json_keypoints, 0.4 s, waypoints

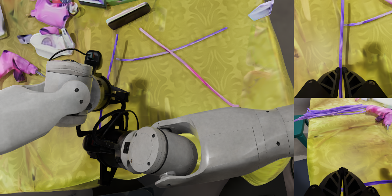R 269 186 55, 23 71 -67, 95 -31 0, 0. L 389 142 42, 24 -8 -97, -31 -95 0, 3. Camera 150 -24 847, 25 8 -96, -14 -98 -12
{"right": {"points": [240.7, 101.1, 135.4, 259.1, 188.8, 55.0, 278.1, 182.6, 55.0]}, "left": {"points": [359.5, 151.3, 157.7, 385.2, 131.3, 41.6, 392.3, 153.0, 41.7]}}

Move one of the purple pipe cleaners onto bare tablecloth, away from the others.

{"right": {"points": [239.7, 104.7, 126.5, 257.9, 193.0, 46.6, 277.0, 186.8, 46.7]}, "left": {"points": [353.6, 164.9, 154.4, 380.9, 147.6, 38.5, 386.1, 166.9, 38.5]}}
